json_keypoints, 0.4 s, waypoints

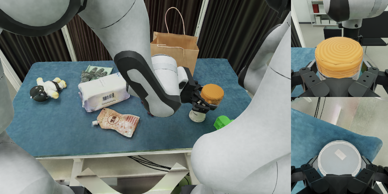R 301 -531 14, -1 1 -100, -93 -37 0, 81. L 332 -288 167, 10 -93 -35, -99 -11 0, 82. Camera -132 -22 692, 67 -3 -75, -2 -100 2
{"right": {"points": [301.6, -531.3, 133.7, 347.9, -512.1, 13.6, 253.8, -549.1, 13.9]}, "left": {"points": [320.4, -176.2, 208.5, 281.8, -293.5, 166.9, 383.0, -282.7, 166.9]}}

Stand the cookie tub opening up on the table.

{"right": {"points": [302.5, -532.9, 131.9, 344.6, -515.9, 11.7, 259.6, -549.5, 12.0]}, "left": {"points": [320.4, -176.2, 208.5, 287.7, -293.0, 167.1, 377.2, -283.4, 167.1]}}
